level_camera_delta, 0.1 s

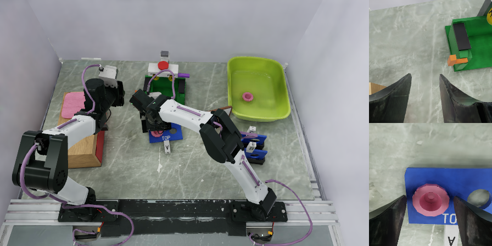R -86 916 510, -8 91 40, 99 2 16, 66. L -237 797 614, 17 35 92, 98 0 -18, 41. Camera 946, 3 86 51, 100 -4 0

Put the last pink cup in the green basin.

R502502497501502498501 L500500500500500500499
